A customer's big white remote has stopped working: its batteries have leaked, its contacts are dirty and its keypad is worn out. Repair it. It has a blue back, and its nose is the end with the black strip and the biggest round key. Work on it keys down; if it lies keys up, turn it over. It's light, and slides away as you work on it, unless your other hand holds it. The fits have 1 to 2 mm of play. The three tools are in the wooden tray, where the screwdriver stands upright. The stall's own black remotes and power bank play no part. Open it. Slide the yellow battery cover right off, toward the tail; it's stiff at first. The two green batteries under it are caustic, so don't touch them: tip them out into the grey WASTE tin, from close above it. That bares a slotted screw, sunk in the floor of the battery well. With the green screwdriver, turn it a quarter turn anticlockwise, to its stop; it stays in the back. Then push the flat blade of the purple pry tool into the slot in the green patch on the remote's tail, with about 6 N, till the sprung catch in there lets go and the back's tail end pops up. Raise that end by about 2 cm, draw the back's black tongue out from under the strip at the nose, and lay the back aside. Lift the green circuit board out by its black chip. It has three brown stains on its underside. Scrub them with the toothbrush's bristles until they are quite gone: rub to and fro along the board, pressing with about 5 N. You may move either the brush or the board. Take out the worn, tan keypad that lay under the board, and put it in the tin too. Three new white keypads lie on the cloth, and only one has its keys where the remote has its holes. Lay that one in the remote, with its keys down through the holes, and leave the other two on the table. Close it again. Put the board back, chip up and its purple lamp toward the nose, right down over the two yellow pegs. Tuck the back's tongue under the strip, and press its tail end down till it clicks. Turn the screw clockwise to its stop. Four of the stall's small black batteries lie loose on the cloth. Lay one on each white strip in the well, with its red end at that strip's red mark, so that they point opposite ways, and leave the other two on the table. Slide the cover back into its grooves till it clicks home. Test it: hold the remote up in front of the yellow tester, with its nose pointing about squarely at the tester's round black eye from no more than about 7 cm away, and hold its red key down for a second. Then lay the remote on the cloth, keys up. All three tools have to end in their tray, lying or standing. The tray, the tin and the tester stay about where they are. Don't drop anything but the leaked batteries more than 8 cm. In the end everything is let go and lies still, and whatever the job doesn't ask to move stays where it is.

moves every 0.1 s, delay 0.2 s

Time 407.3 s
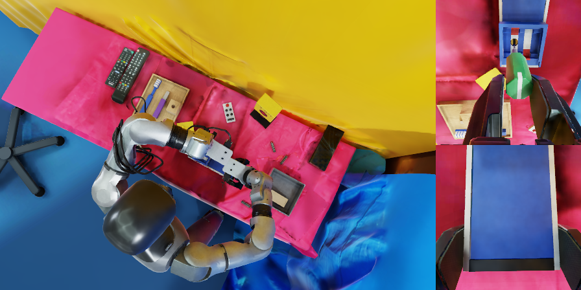C582 R510783267447580527548503588066e528721214 L488755282497600501453499412020e455687285

L499506502
L498507501
L498507501
L499507501
L499505501
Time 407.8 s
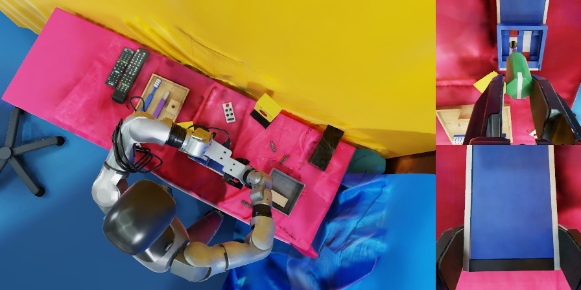C582 R510783267447580527548503588066e528721214 L487757281498600500452498412020e454688286

L499506501
L499506501
L499508501
L500507501
L500506500
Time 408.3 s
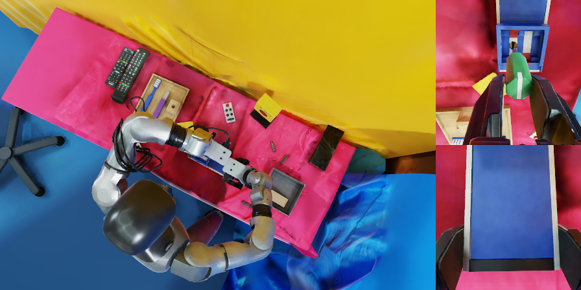C582 R510783267447580527548503588066e528721214 L487759282498600499452498412020e454689286

L500504501
L499503501
L499502501
L499502501
L499502500
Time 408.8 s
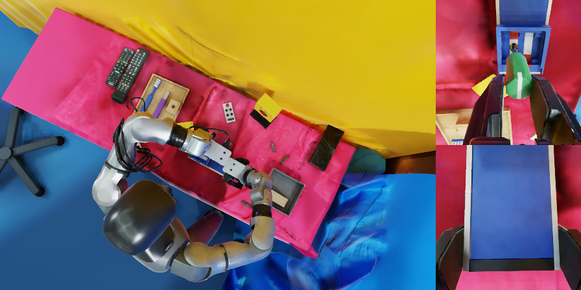C582 R510783267447580527548503588066e528721214 L487760282498600500452499412020e455690286

L499502500
L499502500
L499502500
L499502500
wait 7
L500502500
L500503500
L500504500
L501504500
L501504500
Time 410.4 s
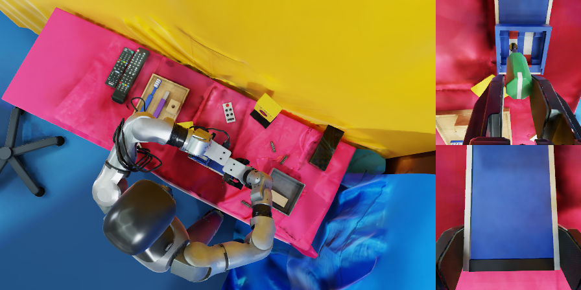C582 R510783267447580527548503588066e528721214 L487761282497600499452498412020e455691286

L501504500
L500504500
L500504500
L500502500
hold
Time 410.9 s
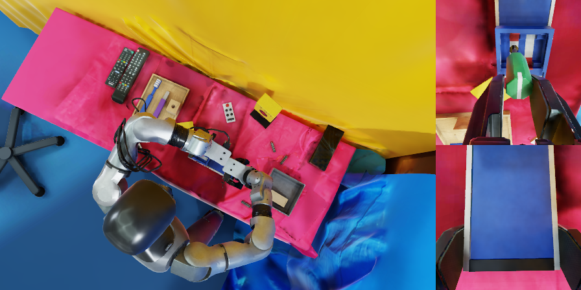C582 R510783267447580527548503588066e528721214 L487763282497600499452498412020e455692287

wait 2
L500500500500509500490
L500501500500518500490
L500503500500524500490
L500502501500525500490
L500502500500525500490
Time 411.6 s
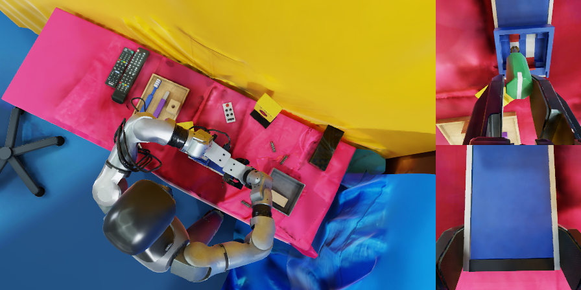C582 R510783267447580527548503588066e528721214 L487763282497600500442498418020e455692287

L500502500501525500490
L499502500501525500490
L499501499500525500490
L499501499500525501490
L499501499500525501490
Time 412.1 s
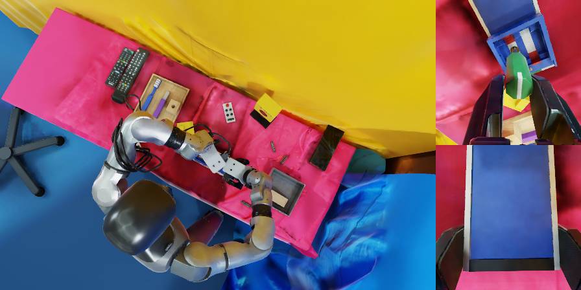C582 R510783267447580527548503588066e528721214 L488763282497600501417498444020e454690287

L499501499500525501490
L499501499500525500490
L499501499500525500490
L498501499500525501490
L498501498500525501490
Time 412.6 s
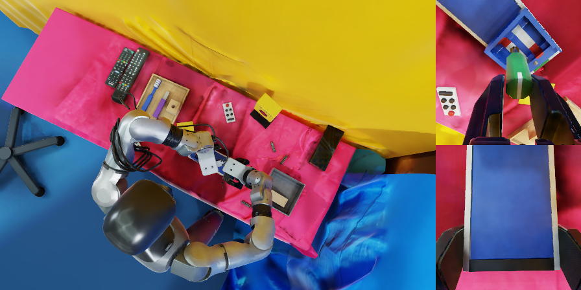C582 R510783267447580527548503588066e528721214 L488763282498600502402498480020e452689287

L498501498500525501490
L499501498500524501490
L499501498500524501490
L498501499499524501490
L498503499499525501490
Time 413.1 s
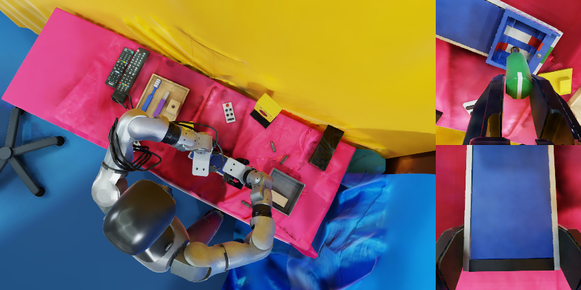C582 R510783267447580527548503588066e528721214 L488763282498600503401498513020e452689287

L498505499499525501490
L498506498500524501490
L497506499500524501490
L497505499500524501490
L497505499500524502490
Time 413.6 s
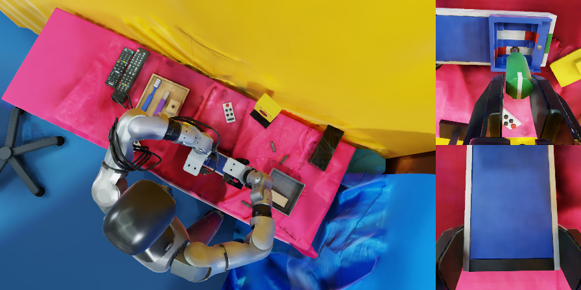C582 R510783267447580527548503588066e528721214 L488763282499600504412498548020e452689288

L497504499500524502490
L496504499500515502490
L496504499500507501490
L500500500500500500490
hold
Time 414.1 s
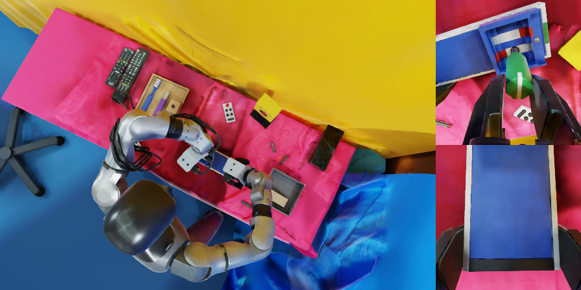C582 R510783267447580527549502587066e528721214 L488763282501600504430498572020e452689287

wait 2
L500501499500493500490
L499501500500487500490
L499495499500489500490
L499489499499493500490
L499477499
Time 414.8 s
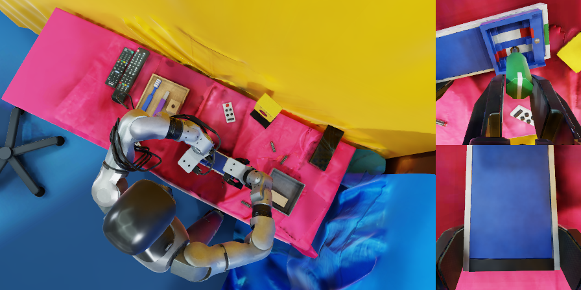C582 R510783267447580527548502587066e528721214 L488763282500600505426497567020e452689287

R501501501 L501468500
R501502500 L501475498
R501501501 L500489497
L500496498
L501497499
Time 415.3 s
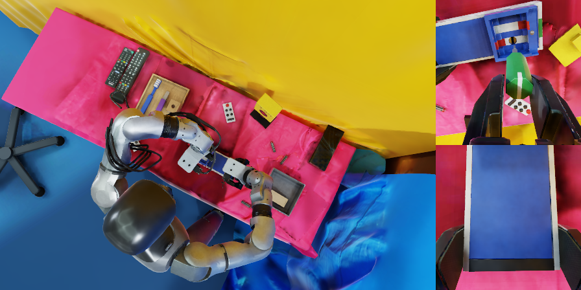C582 R510782267446580527548503588066e528721214 L488755282500600504423497563020e450685286

L501497499
L501497500
L501497499
L501497500
L501497499
L501497499
L501497500
L502497500
L502497500
L502497500
L502497499
L502497500
L502497500
L502497500
L501497499
L501497499
L501497499
L501498500
L501498500
L501498500
L501498500
L501480500
L501463500
L501468499
L501485498
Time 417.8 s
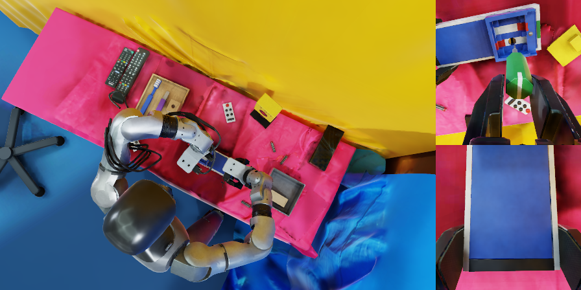C582 R510783267447580527548503588066e528721214 L488752282500600505422497563020e449684286

L500497499
L501498500
L501498500
L501498500
L501498500
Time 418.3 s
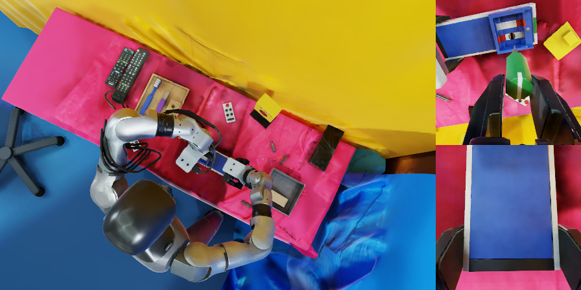C582 R510783267447580527548503588066e528721214 L488746282500600504423497563020e448681285

L501498500
L501498500
L501498500
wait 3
L501500504500497499490e498502502
L501502515499487496490e491508508
L499506532497473493490e481518516
L491510550497459492490e470526521
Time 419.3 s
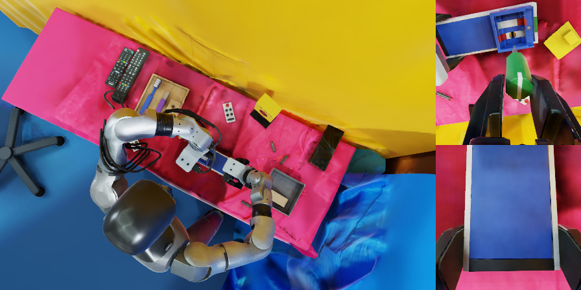C582 R510783267447580527548503588066e528721214 L488746283501600503421499561020e446682286

L478513564498449493490e462530519
L460515571499442496490e457530514
L444516569499441500490e456527507
L435515559500445503490e459521501
L439511544501455505490e467515498
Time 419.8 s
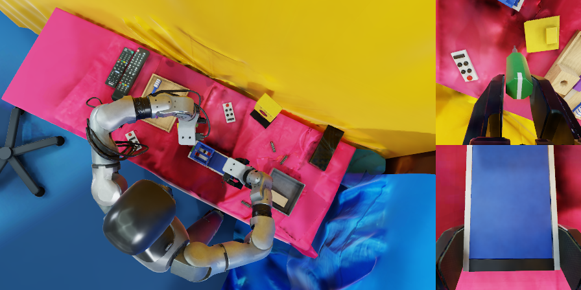C582 R510783267447580527548503588066e528721214 L474753309507600501401507486020e430693293

L456506527501470504490e479509497
L480502512501486502490e491504498
L495500504501495501490
L499501501
hold
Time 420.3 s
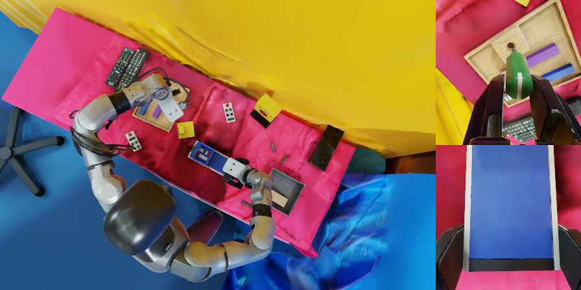C582 R510783267447580527548503588066e528721214 L458756321501600504416503446020e420698293

hold
hold
hold
hold
hold
hold
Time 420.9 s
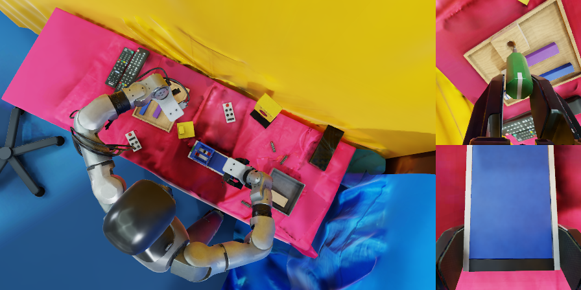C582 R510783267447580527548503588066e528721214 L458756321501600504416503445020e420698293

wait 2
L501502500
L502503501
L503504501
L502502503
L502501503
L501500502
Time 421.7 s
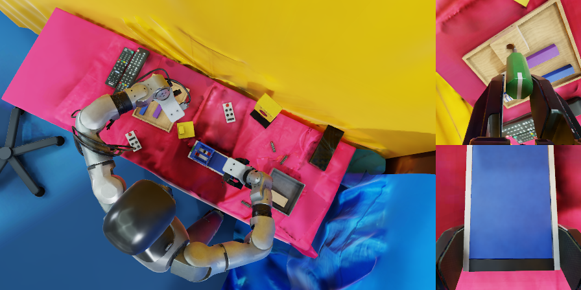C582 R510783267447580527548503588066e528721214 L458757321500600503416502446020e421698293

hold
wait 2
L500502501
L500504501
L499505501
L499505502
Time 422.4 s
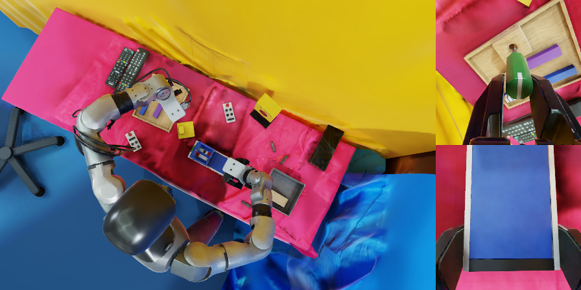C582 R510783267447580527548503588066e528721214 L459758321500600504416502446020e421699293

L499504502
L499504501
L499505501
L499506501
L499506501
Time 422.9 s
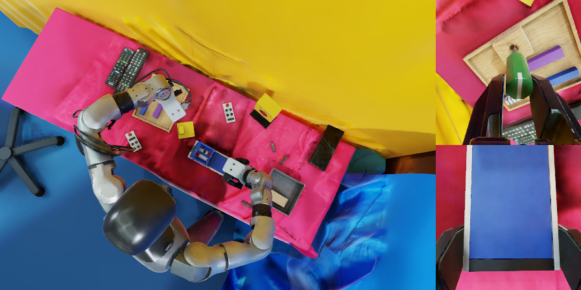C582 R510783267447580527548503588066e528721214 L459759321501600504416503445020e421699293

L499505500
L499505500
L499505500
L499506500
L499506501
